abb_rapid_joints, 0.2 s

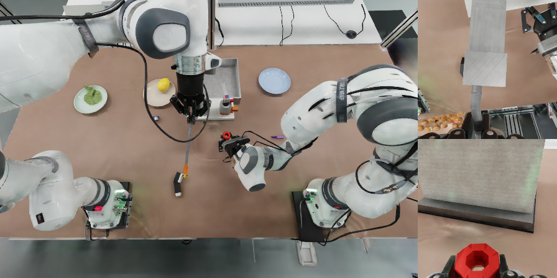R joints 31 30 40 -141 -123 112 156, 292 -68 54, 82 27 -51, 31 -95 0, 43. L joints -70 1 14 -100 -18 84 -44, 216 82 400, -42 7 -91, -16 -99 0, 9. Camera -54 20 937, 35 1 -94, -1 -100 -1
T_ROB_R: MoveAbsJ [30.9,30.0,39.9,-141.3,-122.5,111.7,155.6], vmax, fine, tool0;
T_ROB_R: g_MoveTo 42.7;
T_ROB_L: MoveAbsJ [-69.7,1.5,14.1,-99.6,-17.9,84.4,-44.5], vmax, fine, tool0;
T_ROB_L: g_MoveTo 9.5;

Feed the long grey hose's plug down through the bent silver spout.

T_ROB_R: g_MoveTo 2.9;
T_ROB_L: MoveAbsJ [-66.9,9.9,15.1,-90.0,-23.3,76.3,-40.1], vmax, fine, tool0;
T_ROB_L: g_MoveTo 0.0;
